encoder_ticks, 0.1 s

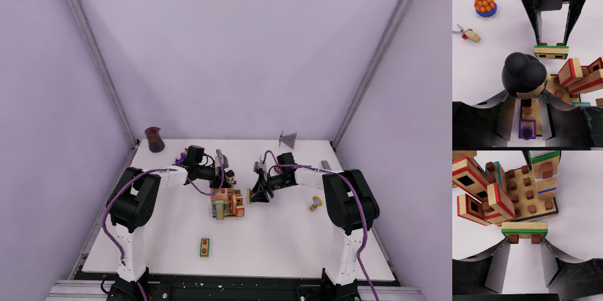R joints 13 113 68 -20 -60 -49, 355 -87 65, 0 90 -44, 97 -10 -20, 45. L joints -21 114 72 3 58 36, 396 15 100, 7 -94 -32, -100 -7 -1, 31. Camera -126 16 825, 70 2 -71, 2 -100 -1
2191,3329,2827,1818,1367,1489,45,1805,3349,2871,2078,2704,2460,31

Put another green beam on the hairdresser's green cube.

2180,3367,2919,1786,1261,1346,0,1805,3349,2871,2078,2704,2460,0
